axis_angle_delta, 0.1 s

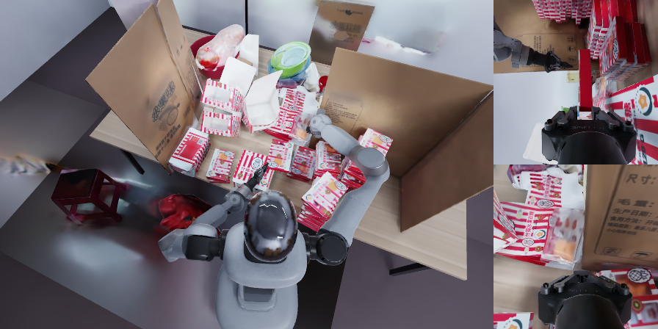R 726 -293 227, 46 -10 -88, -21 -98 0, 0. L 509 -29 205, 81 -58 -8, -7 5 -100, 25. Camera -184 43 1466, 48 3 -87, 4 -100 -1

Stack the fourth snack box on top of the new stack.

right position: 0.0 0.0 0.0; rotation: 0.63 -0.78 -0.03 0.1
left position: -0.1 6.3 0.3; rotation: -0.38 -0.74 0.55 0.8; gripper: 2.0
